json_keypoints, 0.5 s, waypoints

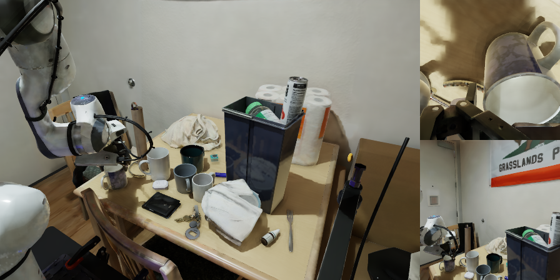R 463 260 76, 25 13 -96, -49 87 -1, 87. Camera -48 -471 664, 75 44 -49, 50 -86 0
{"arm": {"points": [432.4, 244.2, 190.7, 488.9, 213.7, 76.1, 436.2, 306.7, 75.3]}}

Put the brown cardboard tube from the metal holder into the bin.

{"arm": {"points": [445.2, 222.8, 305.4, 508.9, 200.2, 192.7, 451.5, 291.1, 193.3]}}
